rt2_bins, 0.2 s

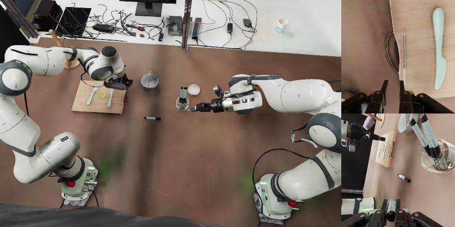R 363 -69 167, -1 89 -45, 23 -43 -87, 15. L 525 365 88, 6 0 -100, 10 100 0, 21. Camera -146 23 1168, 43 3 -90, 8 -100 1

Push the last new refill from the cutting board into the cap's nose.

0 128 128 128 128 128 128 254 123 135 127 129 130 127 198
